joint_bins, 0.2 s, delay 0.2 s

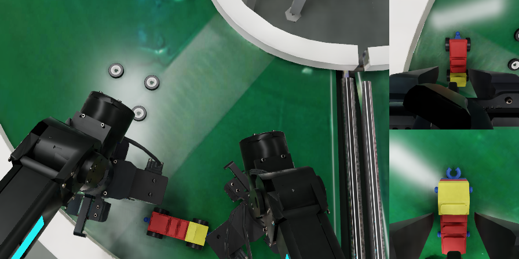R joints 26 130 103 -63 1 -117, 397 -74 20, -1 -1 -100, -62 -78 1, 54. L joints -12 116 92 -65 0 78, 378 180 66, 0 2 -100, 100 1 0, 49. Camera 328 19 750, 24 6 -97, 24 -97 0

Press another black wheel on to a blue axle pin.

128 128 128 129 127 128 52 128 128 128 128 128 128 155
